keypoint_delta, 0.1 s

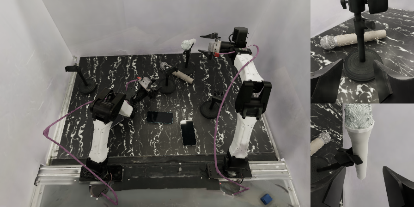R 223 689 759, -93 14 34, 8 -83 56, 66. L -10 866 639, 75 -12 65, 66 7 -75, 52. Camera 962, -2 86 51, 100 2 0

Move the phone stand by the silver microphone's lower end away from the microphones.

R500500500500504497500496502 L502519494495519508500528500
